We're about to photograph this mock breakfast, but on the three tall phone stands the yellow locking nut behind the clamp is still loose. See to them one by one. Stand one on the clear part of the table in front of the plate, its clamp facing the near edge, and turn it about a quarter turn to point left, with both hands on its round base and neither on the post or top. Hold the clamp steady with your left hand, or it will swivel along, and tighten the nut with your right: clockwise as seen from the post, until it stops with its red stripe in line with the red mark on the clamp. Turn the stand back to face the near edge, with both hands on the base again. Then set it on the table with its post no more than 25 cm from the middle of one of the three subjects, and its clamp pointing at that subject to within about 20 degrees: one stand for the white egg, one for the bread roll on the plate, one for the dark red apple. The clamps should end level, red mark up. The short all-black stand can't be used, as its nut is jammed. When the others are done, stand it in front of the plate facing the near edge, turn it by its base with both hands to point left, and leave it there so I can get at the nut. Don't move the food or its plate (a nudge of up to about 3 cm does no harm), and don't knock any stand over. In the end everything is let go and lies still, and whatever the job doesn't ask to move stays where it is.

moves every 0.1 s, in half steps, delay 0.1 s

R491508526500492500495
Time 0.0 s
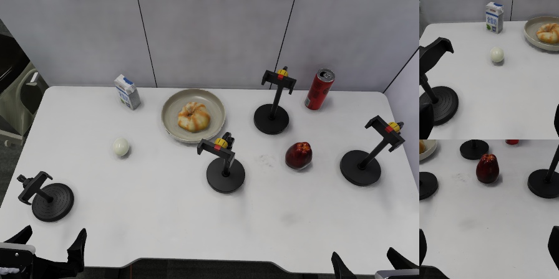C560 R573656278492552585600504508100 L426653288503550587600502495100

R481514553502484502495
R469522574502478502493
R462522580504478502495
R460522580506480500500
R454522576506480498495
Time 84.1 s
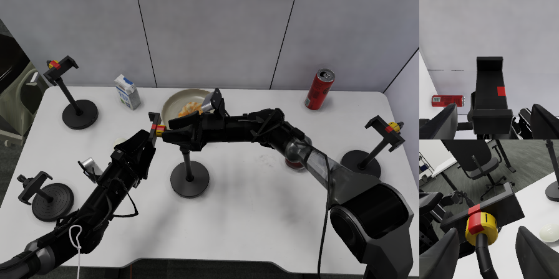C560 R477646341402516508515546588045 L467645334547498588498400499060

R545492486554502491500 L498534450505512528500
R548502490552508492500 L514548467506516538500
R550510492550514492500 L523552481508520542500
R546530492538528494500 L528552497510520542500
R544546490528540497500 L530554503510522542500
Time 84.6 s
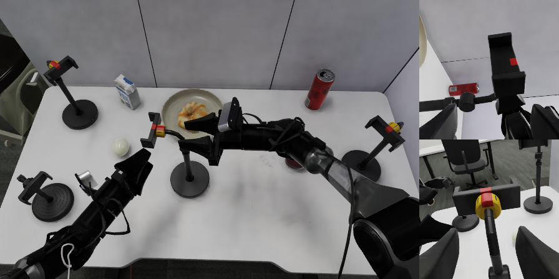C560 R486646338403517517519514597045 L468651326555502583514401493060

R534558490510548500500 L528554509510522540500
R523564489498550502500 L527552515510522540500
R515564487488548503500 L525550521512524537500
R513562487484546503500 L523548525512526537500
R513562487480544503495 L517548527514526535492
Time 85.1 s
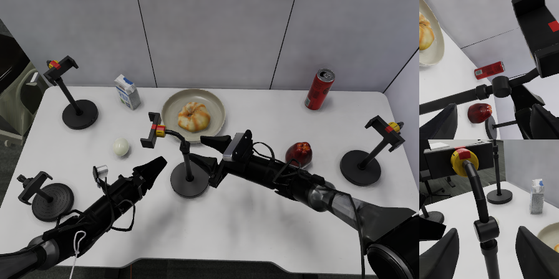C560 R492658336413515547549513586045 L473661328566513574537408483060

R513562485478544503495 L515550529514528535492
R511562483476544503493 L512552531514528533490
R509568484474542501500 L508552532512528533494
R509572482474542499494 L504554532512530533491
R509574480474542499500 L502556532512530533493
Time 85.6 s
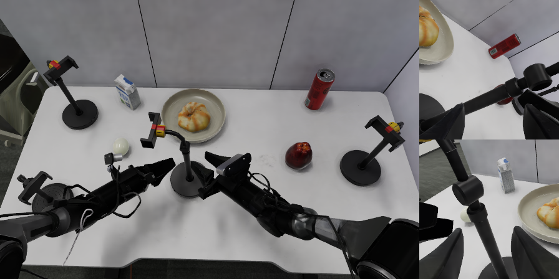C560 R494669334431521569572528563036 L476671334576523561550420468045

R507570478474542499494 L500558532512530531491
R507566478474542501495 L498558532512530531493
R505562476476542501494 L496558534514530531491
R501556476478542501500 L494560534514530531493
R499554476478542501494 L492562534512530533491
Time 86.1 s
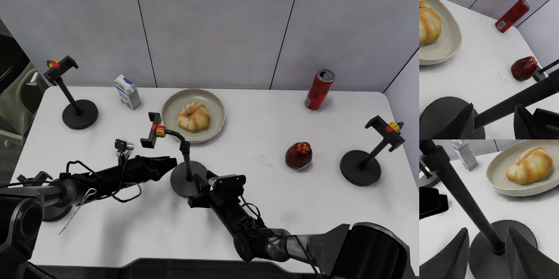C560 R495683330454535582587539531027 L476681340582534546555433450030

R499554474478542501495 L488564535512530533494
R501550474480540501500 L488564535512528533500
R501544476484536501500 L487558531509524530500
R501536480486528501500 L487550527509518526500
R501530482490522498500 L487542523507514522500
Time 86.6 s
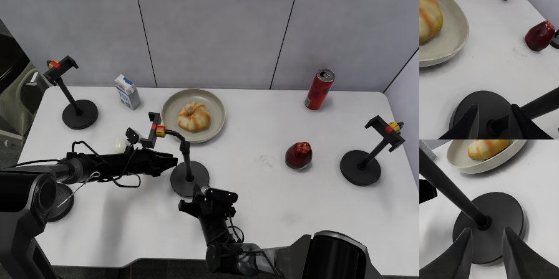C560 R494694325478547586590544499022 L476692346584545531553447434023

R499524482492516498500 L487536521505510518500
R499520482494512496500 L487532521505508516500
R497516484494508496500 L487530519505506514500
R497516484494508496500 L487528519505504514500
R497516484494508496500 L487528519503504514500
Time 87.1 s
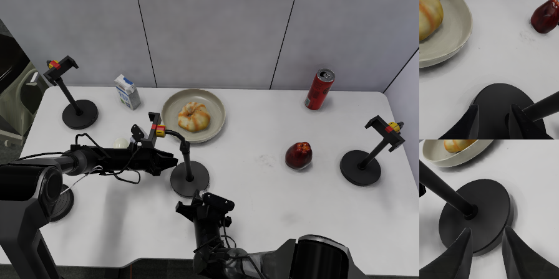C560 R495698323489553584588544484022 L476696348583551525550454427023

R497514486496508496500 L487526519503504512500
R497510488 L489522515502500510500
R498504492 L489516513502498508500
R498502494 L490514510500496506500
R498500494 L490512510500496506500
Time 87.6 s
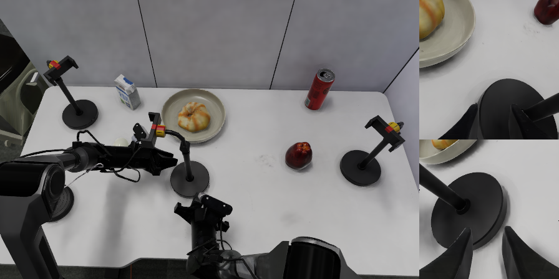C560 R495700321494555583587544477022 L475698349582553522549457424023

R498500494500496496500 L490512510500496506500
R498500494500496496500 L490512510500496506500
R498500496 L492510508
L494506506
L498502504
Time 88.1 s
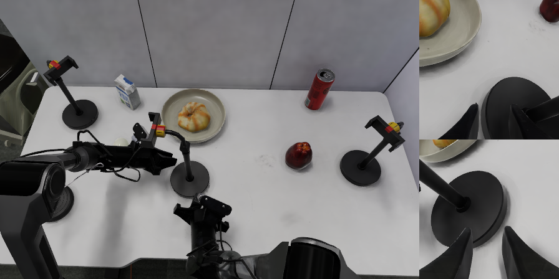C560 R494700321494555583588543478022 L474700350580555523551458425023

hold
hold
hold
hold
R497522520 L518522505
R494542540 L537544512
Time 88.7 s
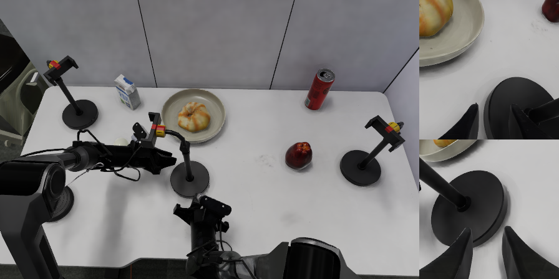C560 R494700321493555583588542479022 L474700351580556524552458425023

R490548543 L536548504
R488542535 L530538495
R485528527 L523526487
R483520523 L521522481
R487512529500496504500 L517516475502496498500
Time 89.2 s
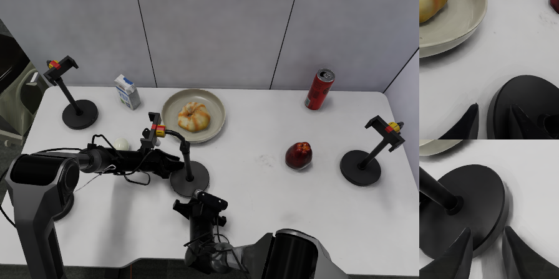C560 R493708327494555583589541479022 L479708351579556524552458426023

R494508534500490504500 L515510471500492498500
R500508534498484502500 L508510466498486500500
R504508536498478502500 L504510460498484502500
R508508532496472502500 L506510452498482500500
R511508529496468500500 L509508445498480500500
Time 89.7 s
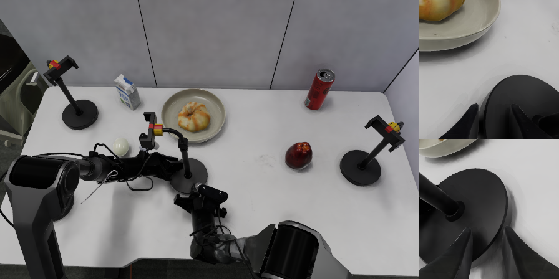C560 R492708332486554583590542488022 L478708351575555537562459433024

R509508528496462500500 L513508439496478498500
R505508526496458500500 L517510435496474498500
R499508522496456500500 L521508433496472498500
R493508518496454500500 L525508431498474498500
R487508515496454500500 L529508431498474500500
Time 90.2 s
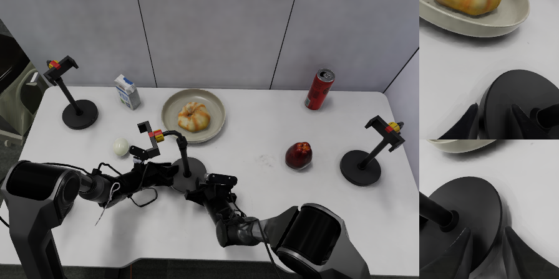C560 R495708338466554577590542511022 L474708348561554557579458455024

R482508511496452498500 L533508430498476500500
R478508507496450498500 L537508430498476500500
R472506501498448496500 L539508432498478502500
R466506498498448496500 L541508434498478502500
R460506496498446496500 L539510436496478504500
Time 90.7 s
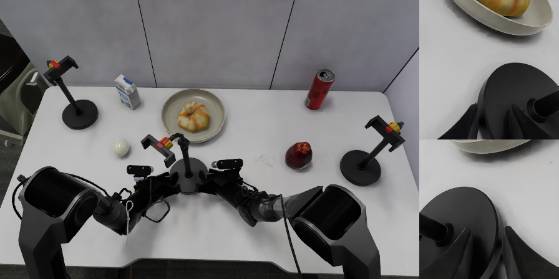C560 R496708344446554564584543534022 L473709341542553574588456482024

R454506494500446496500 L539510442496476504500
R449506490500444498500 L541510446496476504500
R447506485500444498500 L542510452496474504500
R447506481500444498500 L544508460496474502500
R449508476500446500500 L545508468496474502500
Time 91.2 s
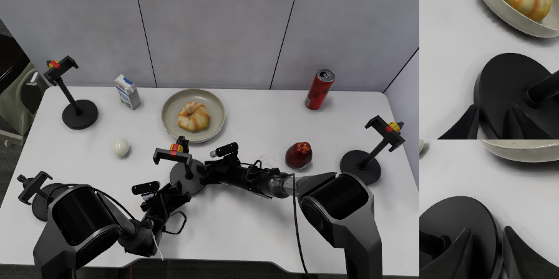C560 R493708349430555546570541558022 L475709334519554582590457508024

R449508472498448500500 L543510474496476502500
R469506479496460502500 L531506476496488502500
R489506486496472502500 L519502475
R510488494496482502500 L504484468496508502500
R528472503494492502500 L492468460496510502500
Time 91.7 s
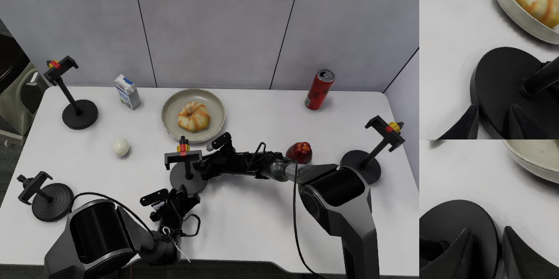C560 R490708351422556529555540573022 L478708330506554584587457522024

R542458504494498502500 L486454453498506502500
R548444502 L480450449
R536456502 L484466463
R522476501 L485484479
R510492502 L488494491
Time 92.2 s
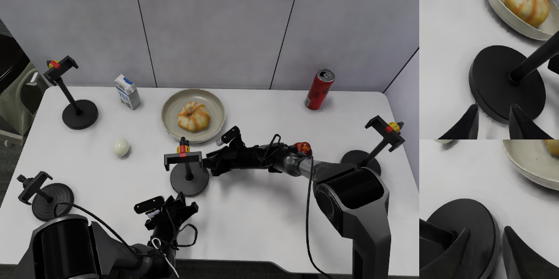C560 R496701350421555525552541575022 L478701322509555583588456520024

R508496502 L492498494
R508496502 L494498494
R508496502 L492498494
R506496502 L494498496
R504496502 L496498498
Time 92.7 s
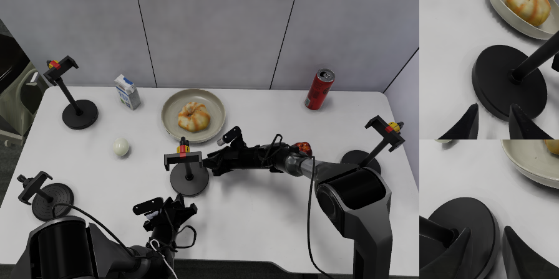C560 R497701350421556525552542574022 L477700322509555583588457519024

hold
hold
hold
hold
R502482490512490501512
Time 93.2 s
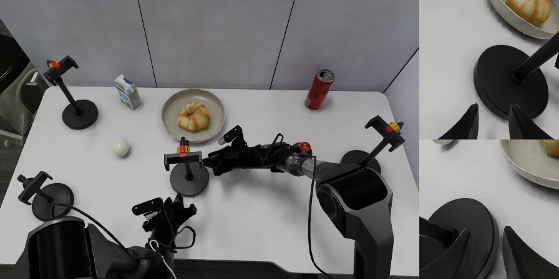C560 R497701350421555525553542574022 L477700321509555583588458519024

R505464480524480501512
R507452472532474502519
R505448470536472502514
R502450468538472502519
R500452468538472502514
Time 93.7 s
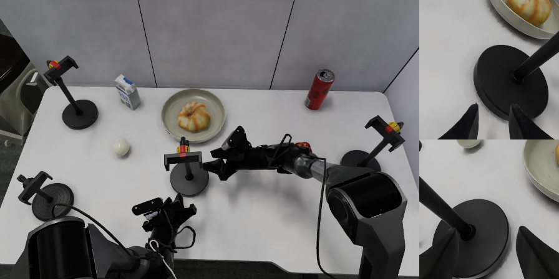C560 R498693345417550523541530586049 L477700321509555583588458519024

R494456468538472502513
R489460471536472502507
R465478478534476502500
R443494483532478502500
R430512493522484503500
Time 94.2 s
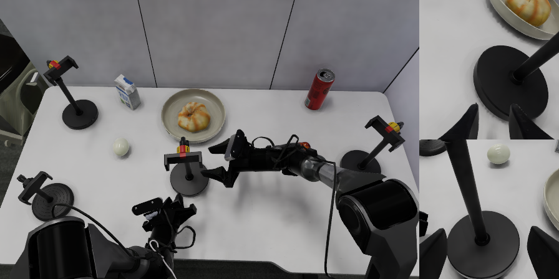C560 R496685340412544518524508597064 L477700321508555583588457519024

R426524504512490503500
R438528511506498502487
R449528512502500500487
R467520512502502498460
R480514509502502498460
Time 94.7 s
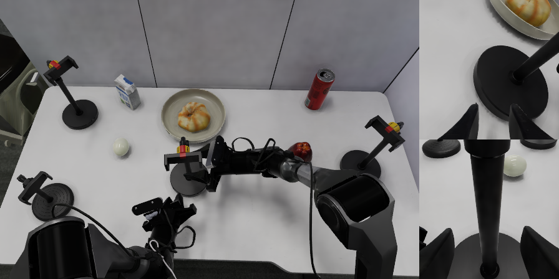C560 R484688339410541515517501599045 L477700321508555583588457519024

R490508508502502498462
R492506508502502500481
R492508506502502500485
R492508506502502500485
R494506504502502498485
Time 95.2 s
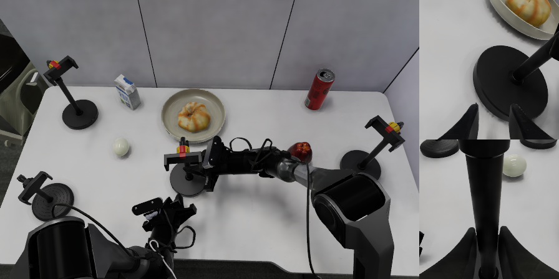C560 R483689340410541516518501598015 L477700321508555583588457519024

R498480504 L498498498
R504454502500504498490 L496496494
R520432509500516498490 L494494490
R537412514502526502490 L494494490
R531412513502522506490 L496496492
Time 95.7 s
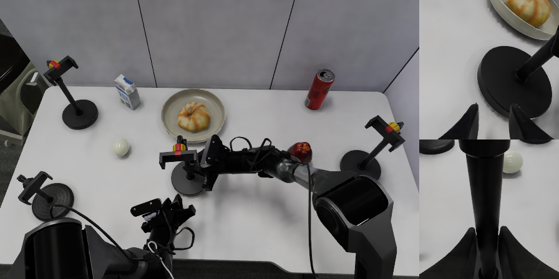C560 R485688340413546520522501597016 L476700320509555583588457519024

R535410520505530512490 L494494492500502502500
R543408528505540516490 L492494490
R556412533505548516490 L489492488
R562418539507550516490 L489492486
R564420545509550516490 L489492486
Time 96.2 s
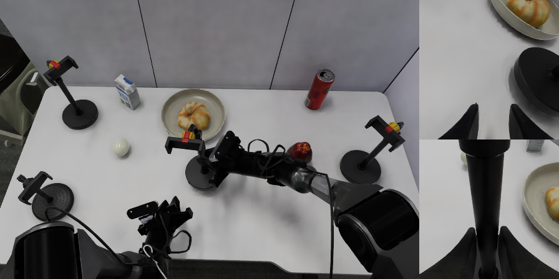C560 R495683344423549541547501588016 L475698318509555583589458518024

R566422547511550516490 L487492485500502500500
R569422553513550515490 L485490485
R569420557515550515490 L485490485
R567418563515548515490 L485490485
R567416569517546515490 L485490485500502500500
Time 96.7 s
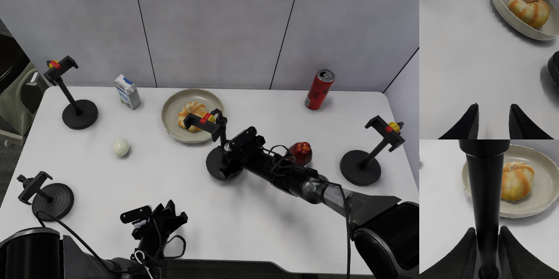C560 R510682352444552565576500566016 L472696315510555583589457518024

R547416556519532515490 L489494488
R543412564523532515490 L489494488
R544406576525534515490 L489494488
R540404578527532515490 L490494490
R544412588527534513490 L490496490500502502500
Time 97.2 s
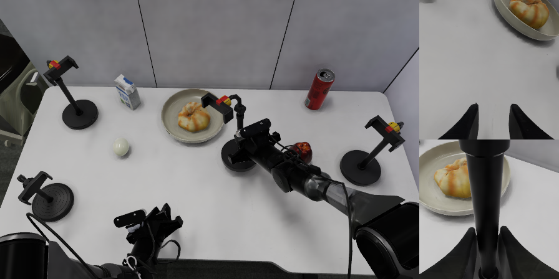C560 R521681360462554575589500545016 L469694312511555583589457517024

R547420594525536511490 L490496490
R547422594524536509490 L490496492
R549424600524538509490 L492494492
R549424606526540507490 L492494492
R549424610526542505490 L492496492
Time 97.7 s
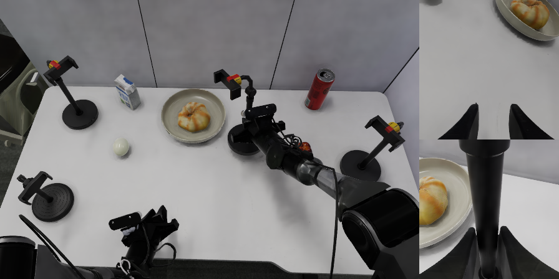C560 R527682374476553581596502527016 L468693311511555583589457516024

R549426612526544503490 L490496492
R549428604524542501490 L492496492
R546430590522536501490 L494498494500502500500
R541432572520530499490 L494498496
R537428554520524499490 L496500498
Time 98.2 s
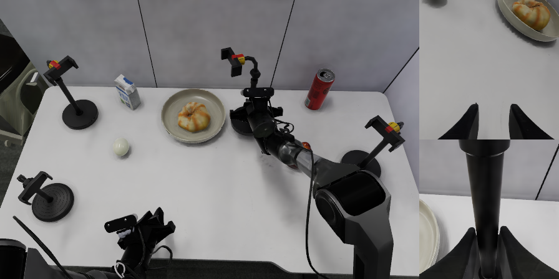C560 R531685392495550586600501506016 L466692309511555583589457516024

R530432543520520501490 L498498496
R526434535520516501490
R522436531520512501490 L498500496
R519434529518512501490 L496500498
R519432529518512503490
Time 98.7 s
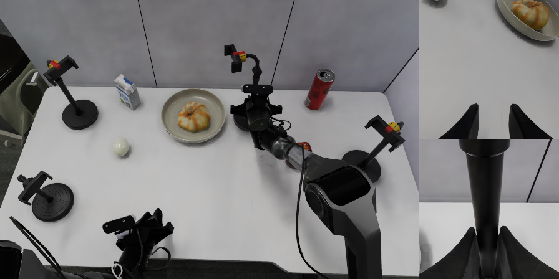C560 R533688396502550587600499498016 L465692308512555583589457515024

R519436527518510503490 L498498498
R519442525518510501490 L498498498
R519442523516510501490
R519440521516508501490
R519442517514506499490
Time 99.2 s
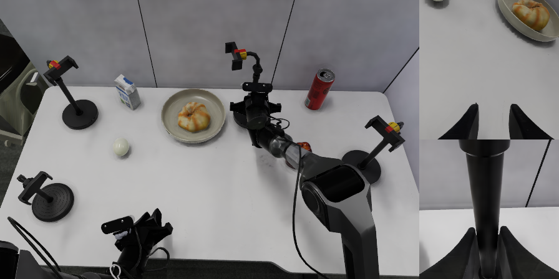C560 R534688399504548588600500495016 L465692308512555583589457515024

R519442513514506501490
R519440513514506501490
R519440513514506501490
R517444513514506499490
R515448511512506499490
R508452510510504502490
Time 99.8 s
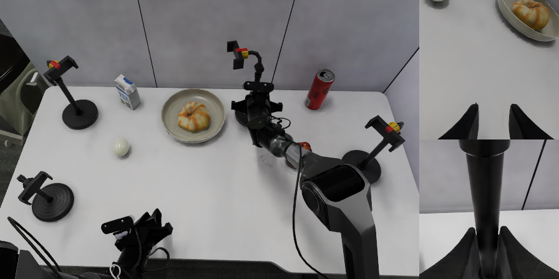C560 R535687400506546588600500494016 L465692308512555583589457515023

R502462506508502502490
R498478502
R496496500
R496506498
R496508498
